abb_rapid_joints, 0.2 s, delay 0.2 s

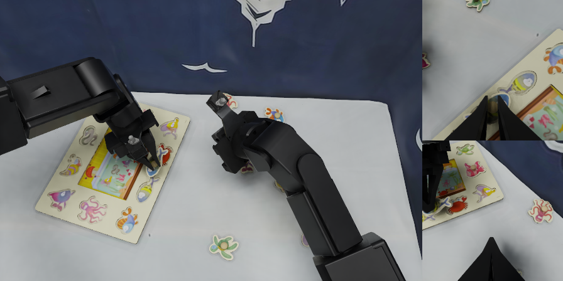R joints -21 11 26 -93 -26 21 63, 458 -22 80, 45 54 -71, 76 -65 0, 0. L joints 68 -27 -93 72 -33 -60 53, 415 102 50, -41 -44 -80, -52 83 -19, 12. Camera 96 -21 747, 47 1 -88, 3 -100 0
T_ROB_R: MoveAbsJ [-20.8,11.1,26.1,-93.3,-26.3,21.3,63.3], vmax, fine, tool0;
T_ROB_R: g_MoveTo 0.0;
T_ROB_L: MoveAbsJ [68.2,-27.1,-93.0,72.2,-33.4,-59.7,53.2], vmax, fine, tool0;
T_ROB_L: g_MoveTo 11.6;

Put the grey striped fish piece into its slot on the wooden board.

T_ROB_L: MoveAbsJ [67.6,-28.9,-93.0,75.2,-33.4,-59.3,52.3], vmax, fine, tool0;
T_ROB_L: g_MoveTo 0.0;
